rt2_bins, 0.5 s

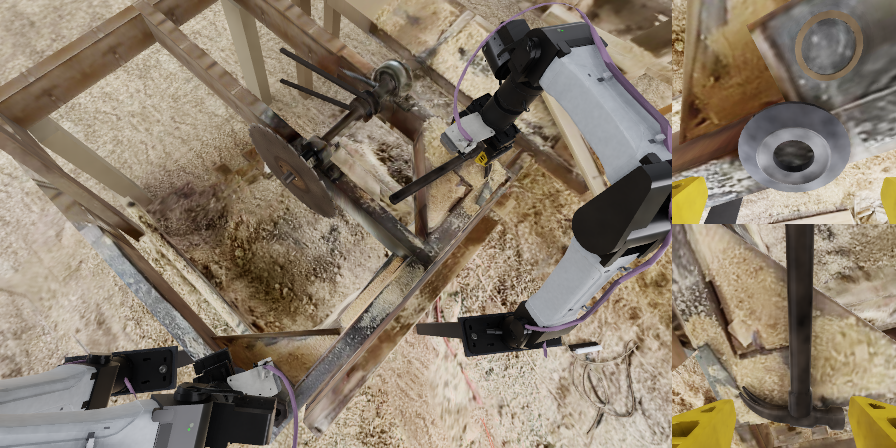R 376 -334 134, -6 8 -99, 89 46 -1, 58. L -46 181 38, 1 2 -100, -96 -29 -1, 88. Camera 55 6 722, 29 -8 -96, -10 -99 5

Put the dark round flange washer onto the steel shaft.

0 128 128 128 128 128 128 98 128 128 118 128 128 128 14
